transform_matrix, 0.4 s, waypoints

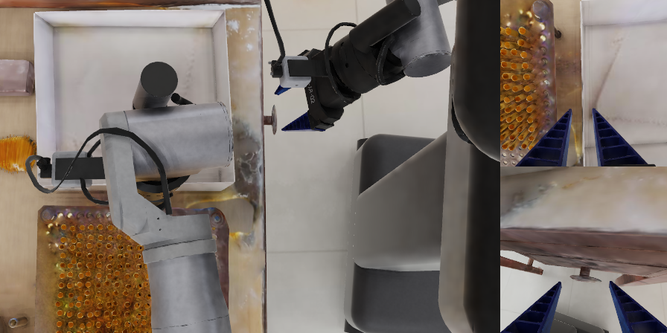R 213 -164 -74, 63 28 -72, 25 -95 -15, 66. L 410 1 86, 30 3 -95, 11 -99 0, 29. Camera 243 110 956, 2 -17 -99, -100 -9 0
right matrix: 0.732 0.253 0.633 0.213 0.085 -0.955 0.284 -0.164 0.676 -0.155 -0.720 -0.074; gripper: 0.066
left matrix: 0.946 0.110 0.303 0.410 0.105 -0.994 0.032 0.001 0.305 0.001 -0.952 0.086; gripper: 0.029

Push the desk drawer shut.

right matrix: 0.736 0.244 0.632 0.194 0.082 -0.958 0.275 -0.172 0.672 -0.150 -0.725 -0.056
left matrix: 0.944 0.108 0.311 0.401 0.105 -0.994 0.028 -0.002 0.312 0.006 -0.950 0.148; gripper: 0.030
